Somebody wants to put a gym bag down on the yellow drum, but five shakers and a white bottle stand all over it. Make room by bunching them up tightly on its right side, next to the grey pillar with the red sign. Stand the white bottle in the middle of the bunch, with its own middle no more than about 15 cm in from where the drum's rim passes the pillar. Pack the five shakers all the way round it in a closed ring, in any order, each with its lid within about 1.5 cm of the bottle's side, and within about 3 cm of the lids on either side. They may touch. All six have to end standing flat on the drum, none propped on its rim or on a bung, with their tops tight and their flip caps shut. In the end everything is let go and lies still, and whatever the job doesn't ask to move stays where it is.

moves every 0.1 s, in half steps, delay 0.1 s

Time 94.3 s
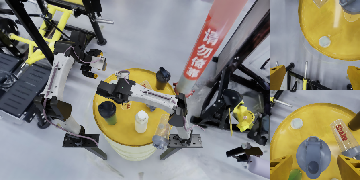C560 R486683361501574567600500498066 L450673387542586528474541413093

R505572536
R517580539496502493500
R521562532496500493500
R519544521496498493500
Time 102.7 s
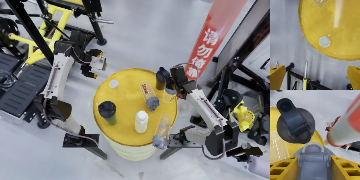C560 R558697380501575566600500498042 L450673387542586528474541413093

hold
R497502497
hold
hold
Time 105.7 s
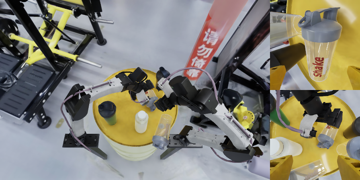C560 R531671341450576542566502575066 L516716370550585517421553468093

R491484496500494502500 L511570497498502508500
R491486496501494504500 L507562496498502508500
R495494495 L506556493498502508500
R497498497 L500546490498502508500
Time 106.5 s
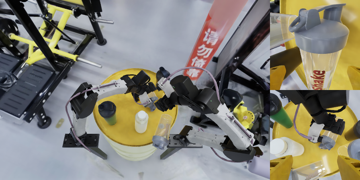C560 R530669340447574541564503577066 L519723371549585517420552469093

L496532491498502508500
L496528491
L495518495
L499508498
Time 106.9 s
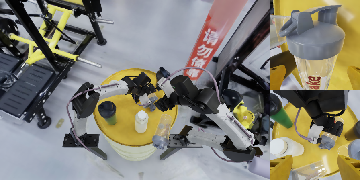C560 R530669340447574541564503577066 L519726370547587516419550469093

hold
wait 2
L503508503
L507516506
L510526509500500498500
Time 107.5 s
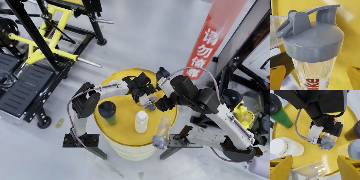C560 R530669340447574541564503577066 L519727370547587516419549469093

L510528509
L509528506
L507526506
L509520504
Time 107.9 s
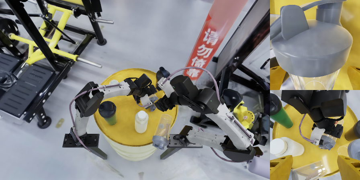C560 R530669340447574541564503577066 L521732372547586517419550470093

L509514504
L509510504
L509512504
L509510504
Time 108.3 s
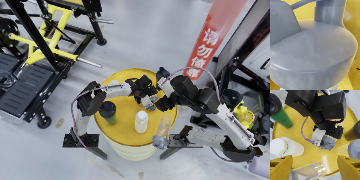C560 R530669340447574541564503577066 L522735372548586517419551470093

L509508504
L509504504498498500500
L509498504
L509494506
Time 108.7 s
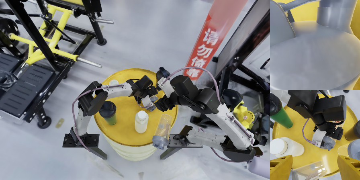C560 R530669340447574541564503577066 L523736372548586516419550470093

L509492506500498498500
L509492506
L509490506
L509490506
L509490506
L507490506
L505488503
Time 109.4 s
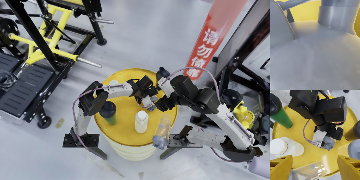C560 R530669340447574541564503577066 L524737373548586516419550470093

L503490503
L502492500
L502494500
L500496500
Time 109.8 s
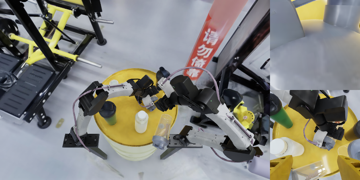C560 R530669340447574541564503577066 L524736373548586517420551469093

hold
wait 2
L500498500500500498491
L500498500500500498491
L500498500500500498482
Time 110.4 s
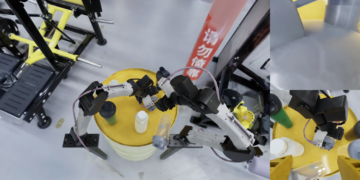C560 R530669340447574541564503577066 L524736373548586517420551469087

L500498500500500500482
L500498498500500500482
L500498500500500498491
L500498500500500498491
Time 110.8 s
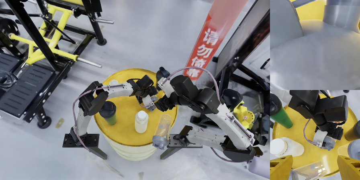C560 R530669340447574541564503577066 L524736373548586517420551469083

L500492498500500500491
L499484498
L500470500
L500456500
L503442503
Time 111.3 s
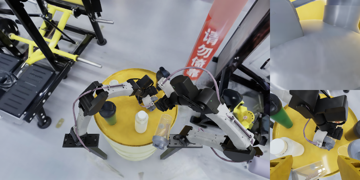C560 R530669340447574541564503577066 L524736373547587516419549469083

L507430504503500495490
L511432507506500491490
L514436510509500488490
L514444510507500489490
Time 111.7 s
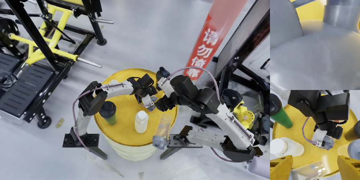C560 R530669340447574541564503577066 L523734372544589514417546468083

L512452509507500489490
L512454509506500491490
L511456507506500491490
L511458507506500491490
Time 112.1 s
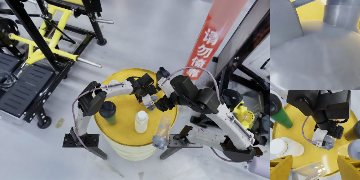C560 R530669340447574541564503577066 L523732372545588515418548468083

L507470504503500495490
L503486503
hold
L497508497
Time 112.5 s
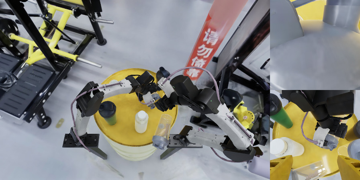C560 R530669340447574541564503577066 L525726373549586518420552469083

L499506498
L499506498
L498506500
L498506500
L498504500
L498504500
L500504498
L500504500
L487500503
L475494508
L454478518494498501490
L439460522488496499490
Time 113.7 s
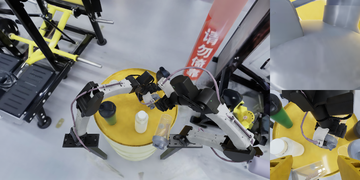C560 R530669340447574541564503577066 L523726373547586516419550468083

L439448528476492496490
L455440530469490490490
L479438526467488484490
L492448523464484481490
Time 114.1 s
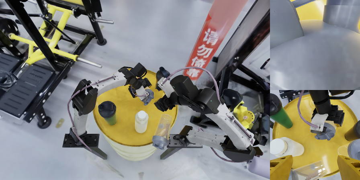C560 R530669340447574541564503577066 L512720377544589508421543456083

L496466516457482481490
L499484514453480480490
L499500514450478479490
L499506512448478479490
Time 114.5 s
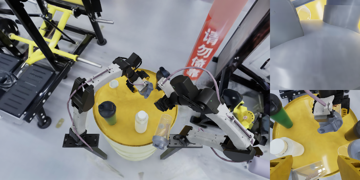C560 R530669340447574541564503577066 L510710380553585498431541441083

L503504513449476475490
L507502512449476471490
L510504511448474469490
L511508513449474467490
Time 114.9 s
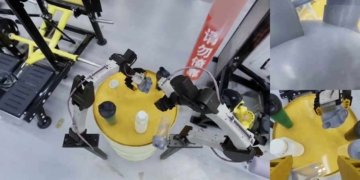C560 R530669340447574541564503577066 L509708383563577489444535425083

L509520506447472466490
L506532501445472466490
L503528497443472465490
L501514494446470462490
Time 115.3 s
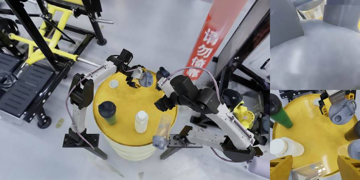C560 R530669340447574541564503577066 L512709388579560488463531412083

L501500494448470460490
L500492490450472461490
L500490492451474463490
L500496492451474465490
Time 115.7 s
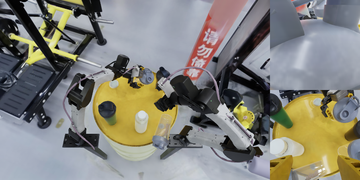C560 R530669340447574541564503577066 L515710391592538496485526405083

L504504499452472468490
L509512504452472470490
L515530514455472474490
L524560520454472478490
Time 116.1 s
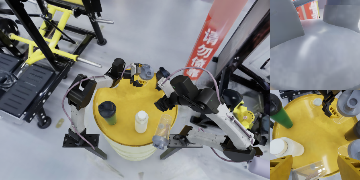C560 R530669340447574541564503577066 L518702393599513505503520402083

L522590518457480491490
L517600516462486503490
L507580514476488506490
L505558514489492503490
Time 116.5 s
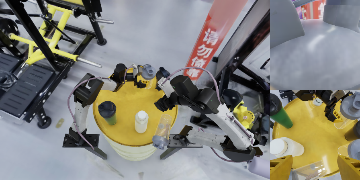C560 R530669340447574541564503577066 L522709394599508510510503401083

L504544509495494503490
L504546507495494503490
L502542507498496501490
L503540505
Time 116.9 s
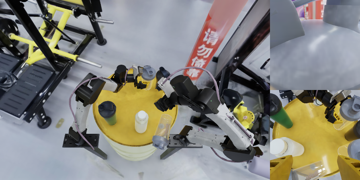C560 R530669340447574541564503577066 L522712395599508512512501401083

L501540506497496503490
L501540506497496503490
L501536506
L501534506
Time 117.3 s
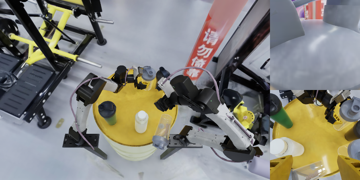C560 R530669340447574541564503577066 L523713395599508512512501401083

L501532506
L501530506
L501526504
L501514502
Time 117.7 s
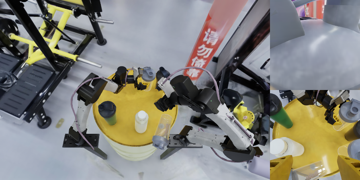C560 R530669340447574541564503577066 L523716396599509512512500401083

L500508500
L500508500
L500508500
L500508500
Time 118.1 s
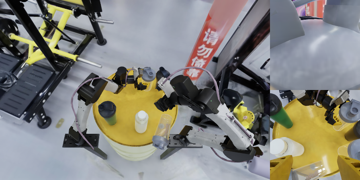C560 R530669340447574541564503577066 L523716396599509513513501401083

L500508500
L500508500
L500508500
L500508500
L500508500
L500508500
L500506500498498501514
L500506500500498502512
L498504500498500500508
L499494498
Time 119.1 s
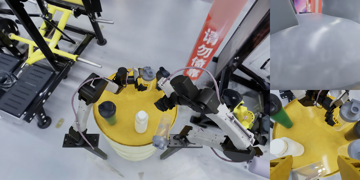C560 R530669340447574541564503577066 L523718396598510515515501401093

L497490495
L499490498
L495490497
L493492496
L491492496500504500500
L487494495498506500500
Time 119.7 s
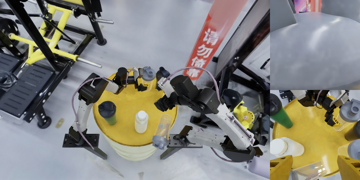C560 R530669340447574541564503577066 L523718396598509515515501401093

L483494494500506500500
L481494493500508500500
L474494496500508500500
L470494495500508500500
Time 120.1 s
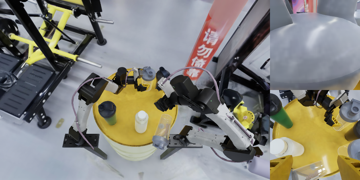C560 R530669340447574541564503577066 L522718396599509512512500401093

L467494492500508500500
L465492491500510500500
L461488490502510499500
L457482491504510499500
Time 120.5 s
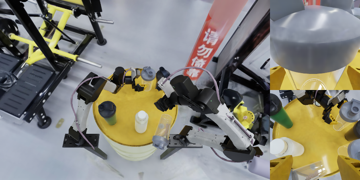C560 R530669340447574541564503577066 L518720396599510509509498400093

L451480490504510499500
L447472491507512498500
L442456492506512501500
L441442489507512506500
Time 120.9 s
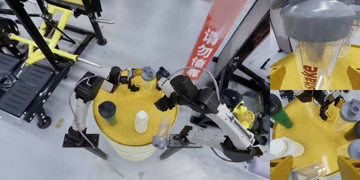C560 R530669340447574541564503577066 L511722396599511506506496400093

L443418488512510511500
L448402487517508515500
L449392489523508516500
L453386499532506514500
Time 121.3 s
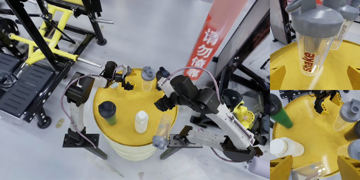C560 R530669340447574541564503577066 L502717394597524502505486401093

R487504485499492498500 L449380506537506515500
R477508469497482495500 L444382509536504519500
R461516451494470492500 L437382511539502524500
R453520441493466488500 L433380514542500529500
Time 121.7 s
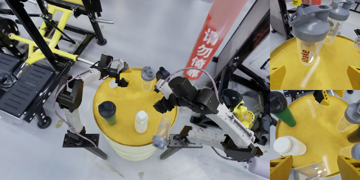C560 R527669337445575537558503582066 L493705392592538499505485401093

R450524434493462486500 L420378513543498535500
R451522432493462488500 L410378513544498540500
R460518445497470489500 L400382514545496544500
R468512453496474491500 L392388512542494547500
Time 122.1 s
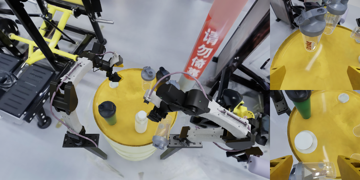C560 R517674326444581520537503593066 L480691391582557502509492401093

R482504473499486496500 L403406509539494543500
R493500488499494498500 L413420509534496537500
R501498494 L443448505525498525500
R501498496 L468466504519500513500
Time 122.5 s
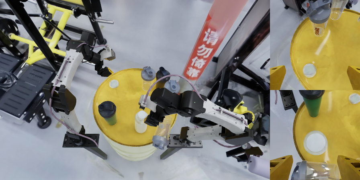C560 R514675322445582514530503595066 L466678392568573513512506401093

R501500496 L484482500511500507500
R501498496 L490482498508500502500
R501498496 L493480496506500499500
L493478494506500499500
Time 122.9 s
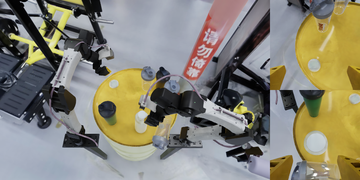C560 R514675322445582514529503596066 L464677393564575516512511401093

L495478495
L495482495
L497484495
L499488496
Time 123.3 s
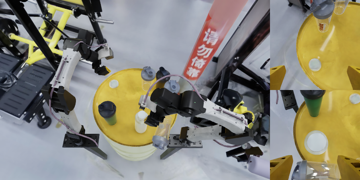C560 R514675322445582514529503596066 L463676393564575517512512401093

L500494498
hold
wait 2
R493518504
R485536509
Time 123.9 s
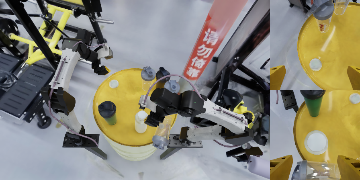C560 R514675322445582514529503596066 L463675393564575518512514402093

R477562511
R479586511499500494500
R485580509499500494500
R492570508499500494500
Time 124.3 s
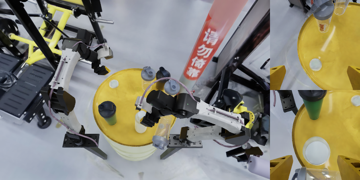C560 R509682323443581515529503596066 L463675393564575518512514402093

R496554507
R499544506
R501534504501500494495
R503528503501500494495
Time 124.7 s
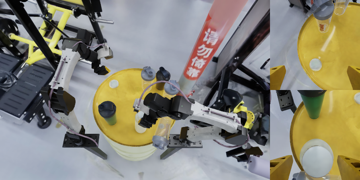C560 R507688324444581514529503596065 L463675393564575518512514402093

R505524503499500494491
R505524503499500496493
R505524503
R505524503
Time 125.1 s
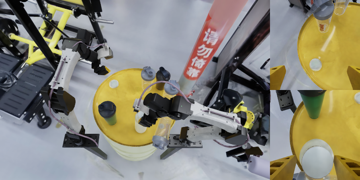C560 R507688324444582514529503596055 L463675393564575518512514402093

R504518501
R501508502
R501504502502498499495
R501500502502498500495
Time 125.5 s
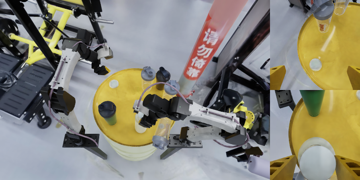C560 R507691324445583514529503596054 L463675393564575518512514402093

R501500502500500500491
R501500502500500500491
R502498500500500500491
R500498500500500500491
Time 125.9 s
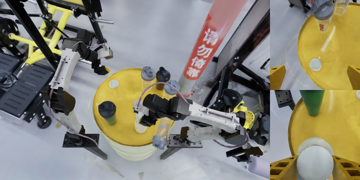C560 R508691324446583514529503596044 L463675393564575518512514402093

R500498500500500500495
R500500500500500500495
R500488500500500500495
R500478500500500500506
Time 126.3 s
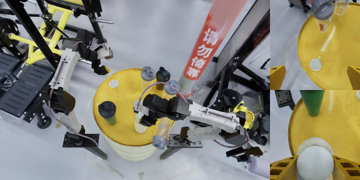C560 R508691324446583514529503596043 L463675393564575518512514402093

R500464500
R496450501
R491452504502500507500
R486456505503500511500
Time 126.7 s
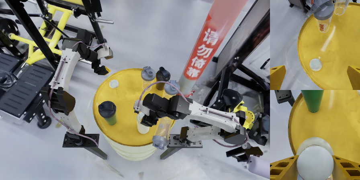C560 R509690323449585513529503596044 L463675393564575518512514402093

R487462503503500511500
R487464503503502511500
R487464503503502511500
R489464503503500511500
R489470501502500509500
